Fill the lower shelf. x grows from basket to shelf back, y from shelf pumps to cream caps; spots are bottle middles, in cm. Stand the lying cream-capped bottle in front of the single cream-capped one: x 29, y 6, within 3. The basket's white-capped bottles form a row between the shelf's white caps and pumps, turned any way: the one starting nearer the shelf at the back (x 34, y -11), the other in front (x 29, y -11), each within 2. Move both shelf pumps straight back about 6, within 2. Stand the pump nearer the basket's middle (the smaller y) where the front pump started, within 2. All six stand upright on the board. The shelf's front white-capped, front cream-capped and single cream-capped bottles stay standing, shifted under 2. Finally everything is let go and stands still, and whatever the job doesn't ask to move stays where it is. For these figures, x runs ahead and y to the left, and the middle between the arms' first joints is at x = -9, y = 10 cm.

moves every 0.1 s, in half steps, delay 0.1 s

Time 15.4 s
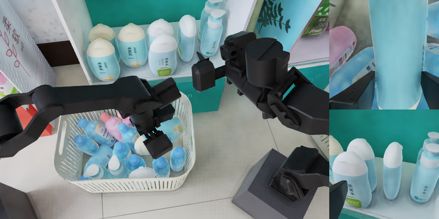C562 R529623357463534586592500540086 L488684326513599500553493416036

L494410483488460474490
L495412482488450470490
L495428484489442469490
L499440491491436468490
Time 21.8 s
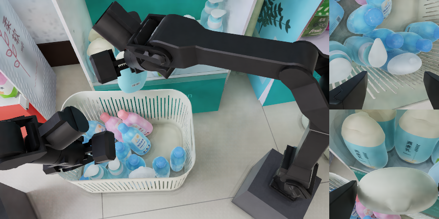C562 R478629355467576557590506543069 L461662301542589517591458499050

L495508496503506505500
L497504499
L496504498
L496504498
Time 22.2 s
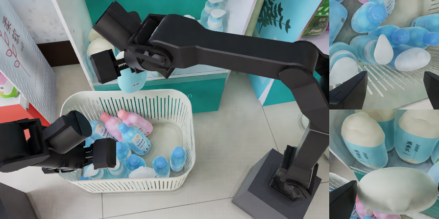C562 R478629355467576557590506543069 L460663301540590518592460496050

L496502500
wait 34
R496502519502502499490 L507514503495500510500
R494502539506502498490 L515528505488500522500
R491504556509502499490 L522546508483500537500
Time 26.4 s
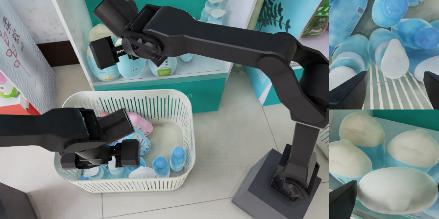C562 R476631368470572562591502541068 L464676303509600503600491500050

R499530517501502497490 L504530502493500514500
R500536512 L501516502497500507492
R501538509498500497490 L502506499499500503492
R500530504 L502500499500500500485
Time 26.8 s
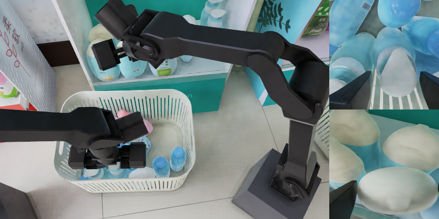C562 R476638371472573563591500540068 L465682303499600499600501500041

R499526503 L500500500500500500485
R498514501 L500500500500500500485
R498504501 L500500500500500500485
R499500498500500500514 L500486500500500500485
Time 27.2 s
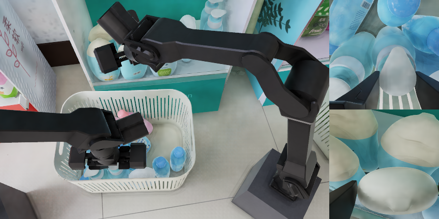C562 R476641372472573563591501540068 L465682303499600499600501500026

R502500499500500500513 L502472499500500500485
R507490488503494498509 L504458500499500498492
R514480477508488497500 L506456498498500497492
R524472463515482497500 L504452495499502498492
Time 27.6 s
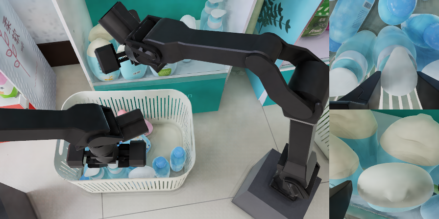C562 R477639371471572563591500542078 L465677303499600498600501500026

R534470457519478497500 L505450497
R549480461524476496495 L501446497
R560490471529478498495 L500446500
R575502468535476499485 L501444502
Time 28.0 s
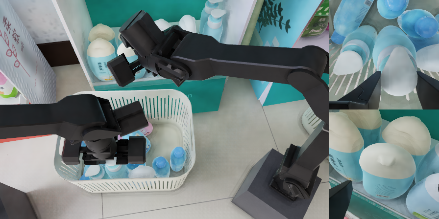C562 R487634363460561569582490557070 L465666302499600497600501499026

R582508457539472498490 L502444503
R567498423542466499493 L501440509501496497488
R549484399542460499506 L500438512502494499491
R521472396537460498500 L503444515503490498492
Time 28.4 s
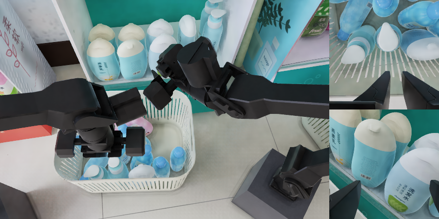C562 R500632349443540572567472569060 L466654304501600498600499502000

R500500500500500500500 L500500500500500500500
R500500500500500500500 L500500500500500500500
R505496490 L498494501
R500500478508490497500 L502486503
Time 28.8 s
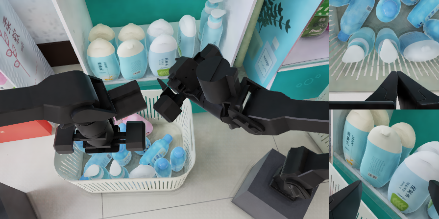C562 R501630344438536570561467572060 L466651304501600499600499503000

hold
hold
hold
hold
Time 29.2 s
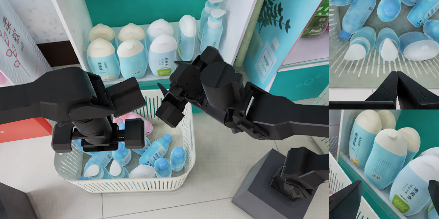C562 R501630344438536570562468571060 L466651304501600499600499503000

hold
L496534493498496497540
L492566488495494492540
L490578485493492490538
L493572485495492492517
L497540492497496495500
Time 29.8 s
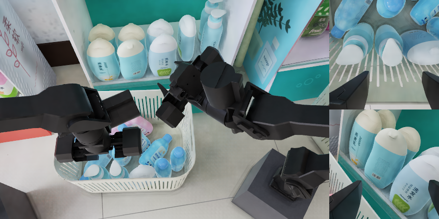C562 R501630344438536570562468571060 L465665302507600496599494508049

L500512496
hold
hold
hold
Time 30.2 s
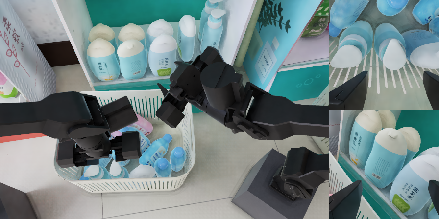C562 R501630344438536570562468571060 L464666301507600495599493509049

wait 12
R501496480498496501500 L503520498498498504500
R504490462497490502500 L509540496494498506500
R504480433495482503500 L509560492489496509500
R507476415495478503500 L510568489488494510500
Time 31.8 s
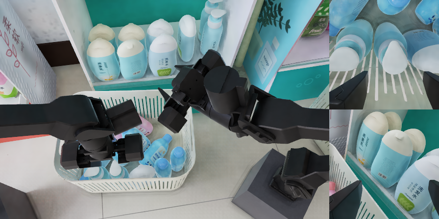C562 R501628339435536567559469575060 L465672301504600493599496510049

R500474397493470504500 L508558490491496508500
R497478392493466504500 L505540492494498506500
R491486408493470504500 L502520496497500502492
R484494427495476503500 L501508497498500501492
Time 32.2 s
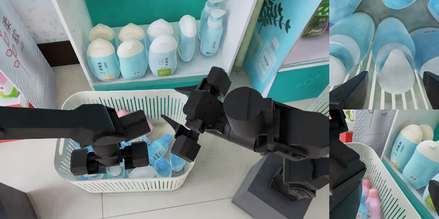C562 R501624317420537548541474588060 L466682299499599487599502512045

R489498464498488501500 L500502500500500500485
R497498488 L500502500500500500485
L499500498500500500485
L499500498500500500485
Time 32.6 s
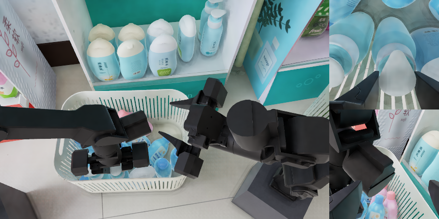C562 R500624312418537543536476590060 L466682299499599487599502512028

L500488500500500500485
L498474501500500500485
L497460499501498497492
L494456499502498496492
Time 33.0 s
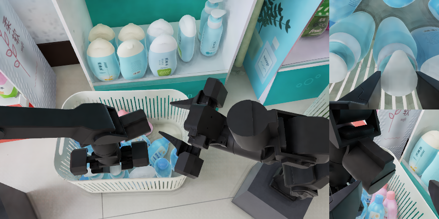C562 R500624312418537543536476590060 L466679299499599487599502513026

L496454500502500496492
L497454499
L502450499
L503450501
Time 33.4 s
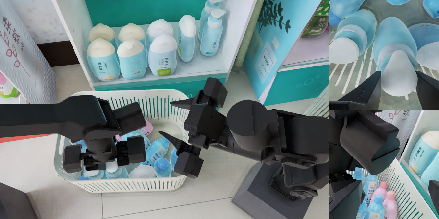C562 R500623312418537543536476590060 L465670299501599488599500513026

L504448502
L504446502
L503440505503498501490
L505436508
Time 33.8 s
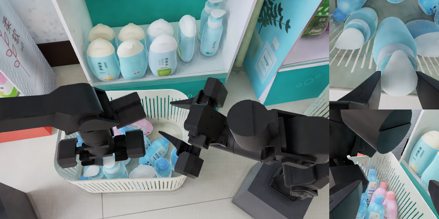C562 R500623312418537543536476590060 L466659299501599488599501513026

L510434512503490498490
L515436516501482494490
L527442520502472489490
L538446526505466485490
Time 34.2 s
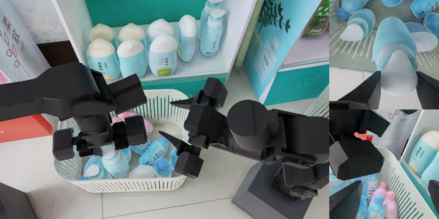C562 R500623312418537543536476590060 L469647302504599490597498524026

L552438533505456478490
L561428539503450472490
L564420544501446468490
L566416543498446468490
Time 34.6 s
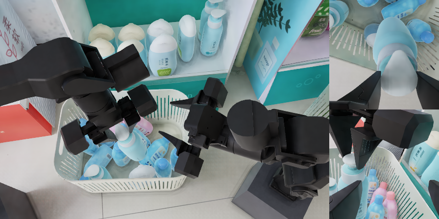C562 R500623312418536543536476590060 L479636309520598496585484550026

L554428536497454473490
L543440529498466478490
L522468516500484488490
L508486505500494496490
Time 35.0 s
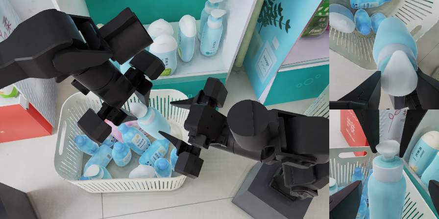C562 R500623312418536543536476590060 L489624316537593503563473573026

hold
hold
L501494502
L501494502
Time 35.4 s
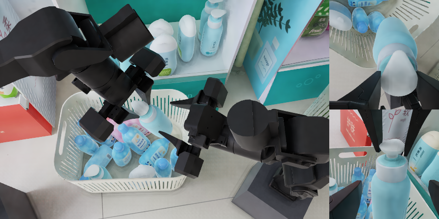C562 R500623312418536543536476590060 L489624316537593503563473573026

L502498499
hold
hold
hold
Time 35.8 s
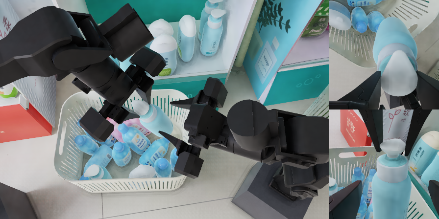C562 R500623312418536543536476590060 L489624316537593503563473573026

hold
R487506509
R472516516498498501500 L500498500
R459522524498496504500
R450526525497494502500
R459520522
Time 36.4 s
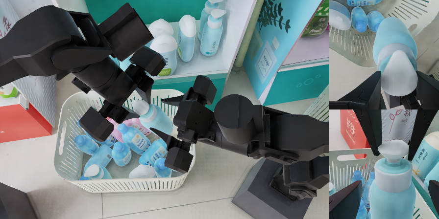C562 R493627317416536541535478591060 L489623316537593503563473573026

R471516514500496500500
R485508507500498500492
R495504503500500500492
R497502499500500500485
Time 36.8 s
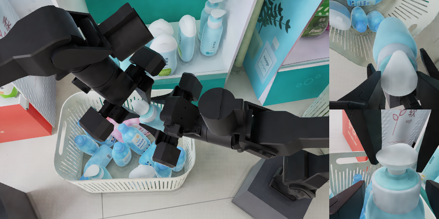C562 R489629318416536540534478592049 L489623316537593503563473573026

R500504500500500500485
R500504500500500500485 L500500500500500500521
R500502500500500500485 L499498498500500500521
R500502500500500500485 L484490513504508500515
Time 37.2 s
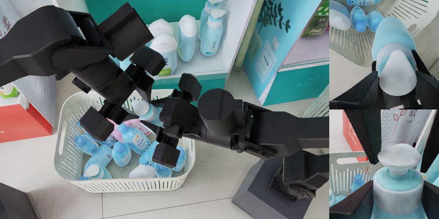C562 R489630318416537540533478592035 L489623316537593503563472573049

R500496500500500500485 L470486527507514500500
R512494518499508503492 L446502542513532501500
R524492537502514506492 L430520550518544502500
R540488562502526511492 L436552530525566503500
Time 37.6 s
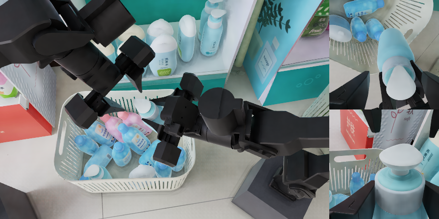C562 R491629322417535544538479590035 L480622323538592503576467556046

R552488581503534512490 L449572502527578502500
R565486601504544514490 L477584472527590504500
R573486613505548516490 L492582458527594504500
R578486617506550517490 L513582454525596503500
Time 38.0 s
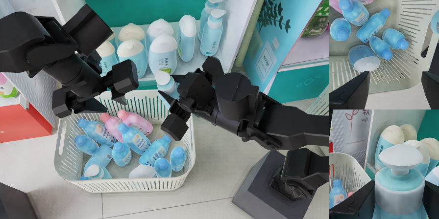C562 R503627341430526567564481575035 L473637320537593498593463498046

R580492617508552516490 L526582455523598502500
R575498609507548515490 L532584458522596500500
R569500600509542513490 L531584456521596499500
R553504578507532510490 L526580459518590495500
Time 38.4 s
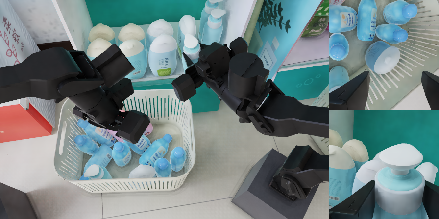C562 R518626363454516587586485548035 L478653311533594488569467436046

R541508559505524508490 L521572463516582495500
R521504532503514505490 L515558471511566495500
R508502512 L514548477508552497500
L507526488504526500500
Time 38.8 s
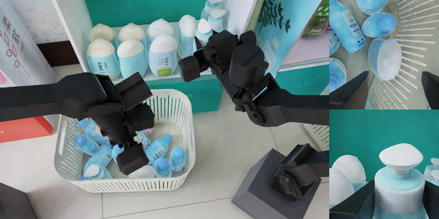C562 R523627371464512592592487538035 L482665305529594481529472408046

L501510494502508499500
hold
L497504499
hold
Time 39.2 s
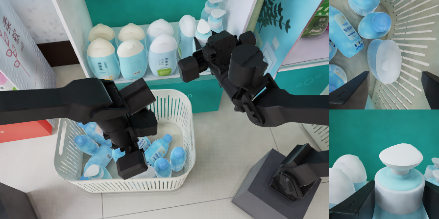C562 R523627371464513592592487538035 L482666305529594481526473407046

hold
R510506512500504500490 L502518499497500509500
R523512525501510502490 L507532500492502517500
R534524538500516504490 L511552495486504526500
R538532540500518504490 L513564487482504531500
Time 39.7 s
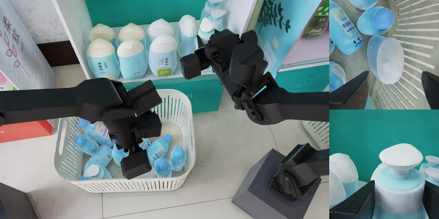C562 R526630375469512594594488532035 L483672305519595475528471409046

R535540532498516504490 L512566482485504529500
R531544523497512502490 L510558482489506524500
R526542511496508500490 L504544488494504516500
R522536505496506500490 L500530493497504509500
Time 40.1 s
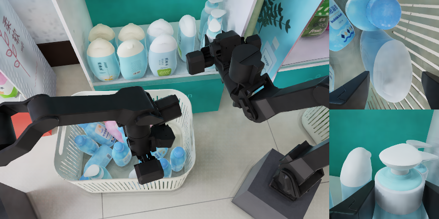C562 R533638380478513597597491523035 L485684301502594467530468410046

R510528501 L501516497498502504492
R504524500 L502506499498500501492
R502512499 L500502500500500500485
R500504500 L500502500500500500485
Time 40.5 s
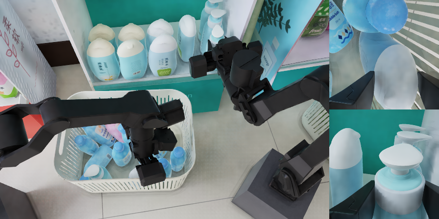C562 R535642380479514597597492522035 L485686301501594466530467410036

R499502498497500499515 L500502500500500500485
R500502500497500499515 L499500498500500500485
R504496488500500500511 L499490498500500500485
R506494477499498498500 L500478500500500500492
